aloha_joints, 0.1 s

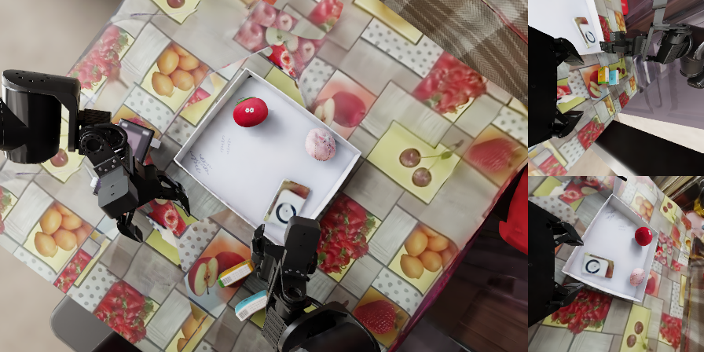R joints -12 -36 54 -109 -70 48 -39, 325 -56 77, 36 30 -88, 47 -88 -10, 77. L joints -13 60 -64 -97 12 -17 -52, 201 119 127, -30 -77 -56, -93 36 0, 89. Camera 372 33 937, 2 1 -100, 65 -76 0
[-0.224, 1.039, -1.117, -1.698, 0.212, -0.303, -0.912, 0.83, -0.206, -0.636, 0.948, -1.909, -1.219, 0.837, -0.676, 0.72]

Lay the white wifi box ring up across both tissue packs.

[-0.224, 1.039, -1.117, -1.698, 0.212, -0.303, -0.912, 0.83, -0.283, -0.468, 0.897, -1.734, -1.343, 0.937, -0.838, 0.71]
